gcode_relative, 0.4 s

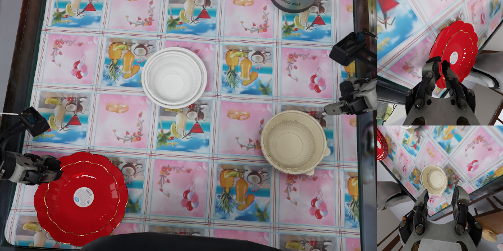R 475 -293 168, 5 52 -85, 67 -65 -36, 59. L 307 290 56, 2 -63 -78, -49 -68 54, 2. Camera 186 -11 1020, 25 2 -97, 7 -100 0

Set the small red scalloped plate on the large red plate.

T1 G91 G1 X0.0 Y0.0 Z0.0 A0.0 B0.0 C0.0 S60.3
T2 G91 G1 X-1.0 Y-1.4 Z0.8 A0.4 B0.4 C0.5 S15.1
